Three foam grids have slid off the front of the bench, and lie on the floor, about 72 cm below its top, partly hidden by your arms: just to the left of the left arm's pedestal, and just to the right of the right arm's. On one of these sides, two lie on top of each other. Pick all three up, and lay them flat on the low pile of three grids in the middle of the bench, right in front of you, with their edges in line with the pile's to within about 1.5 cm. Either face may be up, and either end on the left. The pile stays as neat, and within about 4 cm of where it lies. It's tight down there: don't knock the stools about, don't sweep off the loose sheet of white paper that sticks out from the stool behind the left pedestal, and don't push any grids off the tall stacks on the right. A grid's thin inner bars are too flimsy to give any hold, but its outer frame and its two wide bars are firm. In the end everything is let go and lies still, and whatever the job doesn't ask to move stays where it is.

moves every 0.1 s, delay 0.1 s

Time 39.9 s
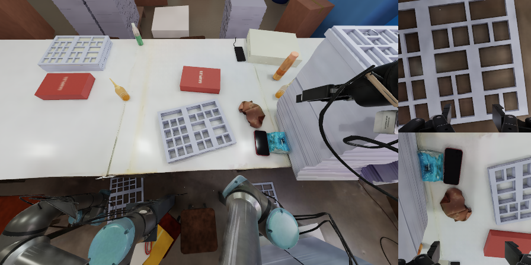C568 R586570309500588548400502496087 L301824194500600500508500400060

L560579496500489500500
L551562496500491500500
L538544497500494500500
L525528498500496500500
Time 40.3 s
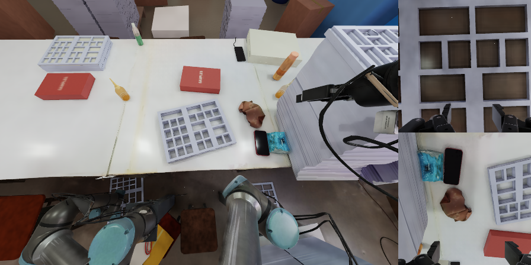C568 R586570309500588548400502496087 L316844193500600500518500402060

L514516499
L507508500
L503504500
hold
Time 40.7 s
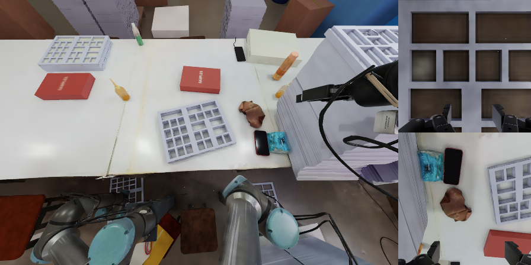C568 R586570309500588548400502496087 L321849193500600500520500402060

hold
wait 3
L499502500
L499505500
L499505500
